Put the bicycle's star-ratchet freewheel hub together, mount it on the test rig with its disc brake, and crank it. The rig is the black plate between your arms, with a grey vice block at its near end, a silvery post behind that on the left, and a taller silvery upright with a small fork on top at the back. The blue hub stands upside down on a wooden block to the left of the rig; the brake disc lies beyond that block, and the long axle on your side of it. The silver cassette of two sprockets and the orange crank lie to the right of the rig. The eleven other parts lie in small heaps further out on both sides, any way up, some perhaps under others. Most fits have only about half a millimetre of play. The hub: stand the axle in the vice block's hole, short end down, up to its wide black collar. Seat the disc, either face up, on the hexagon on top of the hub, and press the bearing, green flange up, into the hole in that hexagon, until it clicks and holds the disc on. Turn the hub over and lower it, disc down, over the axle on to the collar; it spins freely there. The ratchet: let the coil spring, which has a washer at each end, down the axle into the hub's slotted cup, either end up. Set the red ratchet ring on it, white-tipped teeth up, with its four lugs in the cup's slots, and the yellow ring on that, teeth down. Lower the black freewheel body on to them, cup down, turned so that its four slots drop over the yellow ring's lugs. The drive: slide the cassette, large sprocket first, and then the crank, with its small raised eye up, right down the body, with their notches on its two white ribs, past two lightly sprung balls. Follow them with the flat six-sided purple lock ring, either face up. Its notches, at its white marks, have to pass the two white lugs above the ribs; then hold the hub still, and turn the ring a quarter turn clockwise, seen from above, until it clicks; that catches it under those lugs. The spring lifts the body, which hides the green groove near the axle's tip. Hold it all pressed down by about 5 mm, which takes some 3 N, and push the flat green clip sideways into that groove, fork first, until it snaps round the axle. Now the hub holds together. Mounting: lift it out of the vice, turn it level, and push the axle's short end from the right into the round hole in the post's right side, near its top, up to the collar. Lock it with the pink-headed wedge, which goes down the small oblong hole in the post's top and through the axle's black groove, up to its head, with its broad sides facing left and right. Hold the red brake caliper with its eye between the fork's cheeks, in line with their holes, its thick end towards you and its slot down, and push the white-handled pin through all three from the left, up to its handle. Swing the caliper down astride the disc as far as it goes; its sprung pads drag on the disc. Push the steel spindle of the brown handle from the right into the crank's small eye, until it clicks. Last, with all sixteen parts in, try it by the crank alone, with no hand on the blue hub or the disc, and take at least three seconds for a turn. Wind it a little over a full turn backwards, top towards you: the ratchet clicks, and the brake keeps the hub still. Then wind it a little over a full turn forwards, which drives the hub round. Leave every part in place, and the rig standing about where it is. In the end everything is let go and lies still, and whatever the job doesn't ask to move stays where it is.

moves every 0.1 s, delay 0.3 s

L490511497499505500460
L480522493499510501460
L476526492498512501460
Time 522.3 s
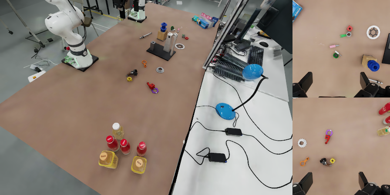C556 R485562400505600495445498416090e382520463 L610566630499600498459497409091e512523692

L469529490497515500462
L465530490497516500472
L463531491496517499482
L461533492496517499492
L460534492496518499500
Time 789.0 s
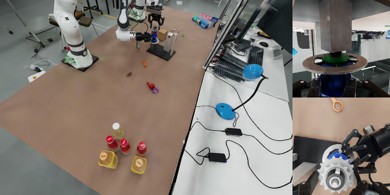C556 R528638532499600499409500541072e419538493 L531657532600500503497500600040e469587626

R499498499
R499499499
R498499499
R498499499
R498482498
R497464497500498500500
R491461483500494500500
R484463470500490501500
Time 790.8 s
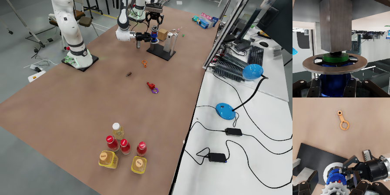C556 R522628513498600501402498521072e410529482 L531657532600500503497500600040e469587626

R483530472499485498500
R482535471499483498500
R484528477499487498500
R485530478499487498500
R486532478499486498500
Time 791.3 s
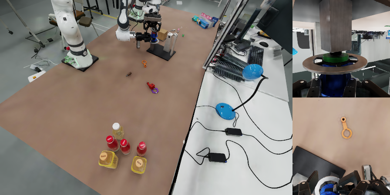C556 R518639504499600500400498507072e409528480 L531657532600500503497500600040e469587626

R486538477499484499500
R488531481499487499500
R489534481499486499500
R490537482500485499500
R489542480500484499500
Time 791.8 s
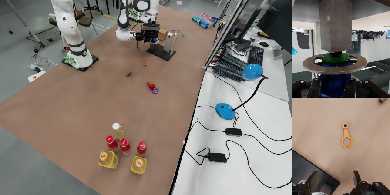C556 R514651497499600500400499493072e409528479 L531657532600500503497500600040e469587626

R490534484500488499500
R490536484501487499500
R490536486501486499500
R490537486501486499500
R490533486501488500500
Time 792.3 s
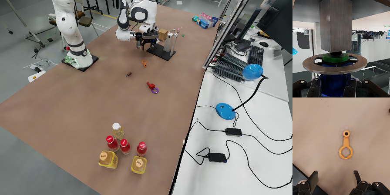C556 R512664490499600499402499480072e413531479 L531657532600500503497500600040e469587626

R492530489501489500500
R494525493501491499500
R495521495500492499500
R495518497500493499500
R495515498500493499500
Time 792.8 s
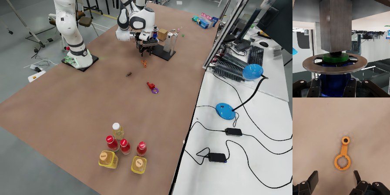C556 R509676485499600500405499468072e418534479 L531657532600500503497500600040e469587626

R495513497501494499500
R495512497501494499500
R495511496501495499500
R495511496500495499500
R495509497500495499500
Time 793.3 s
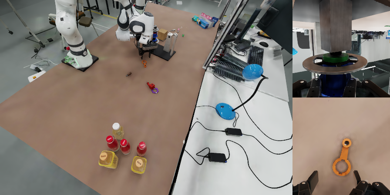C556 R509681484499600499407499464072e422536479 L531657532600500503497500600040e469587626

R495506499500496499500
R495504499500496499500
R495502499501496499500
R495501499501496499500
R495501499500497499500
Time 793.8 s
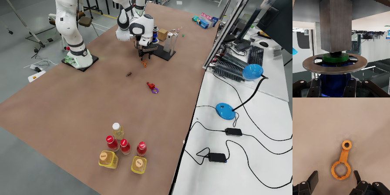C556 R509684483500600499407499462072e423537479 L531657532600500503497500600040e469587626

R495501499
R496500499
R497498500
R499497500
R499497501
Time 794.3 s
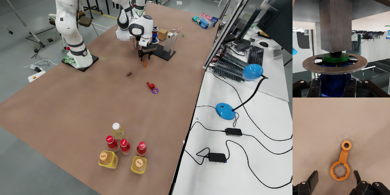C556 R508685483500600500408500460072e423537479 L531657532600500503497500600040e469587626

R499497501
R499497501
R499498501
hold
hold
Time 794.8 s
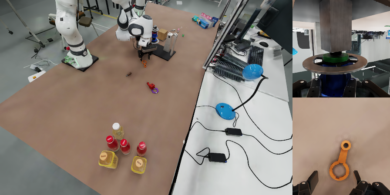C556 R508685483501600500409500459072e423537479 L531657532600500503497500600040e469587626

hold
hold
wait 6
R498505498
R496509496500500501500
R496513496
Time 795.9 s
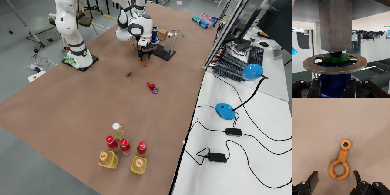C556 R508684483501600500409501459072e422536479 L531657532600500503497500600040e469587626

R498515497
R501516498
R504516499
R505515499
R506514500
R506514500
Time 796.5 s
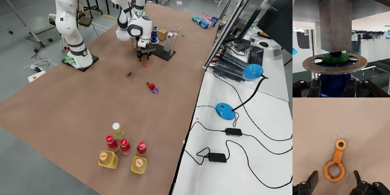C556 R505687482499600499409499459072e423537480 L531657532600500503497500600040e469587626

R507514501
R507512501
R507510502
R507507502
R508506503
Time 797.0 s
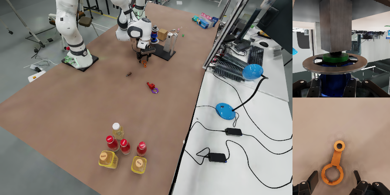C556 R505690482499600498409498459072e425538480 L531657532600500503497500600040e469587626

R507505502502500499460
R506504501501500500460
R505503500501499500460
R502500500500499500460
R499501499500499501460
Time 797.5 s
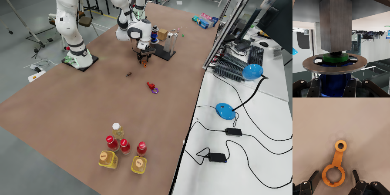C556 R506692482500600499408500460063e426539480 L531657532600500503497500600040e469587626

R498502499500500501460
R498502499500500501460
R498502499500500501460
R498502499
R497502499
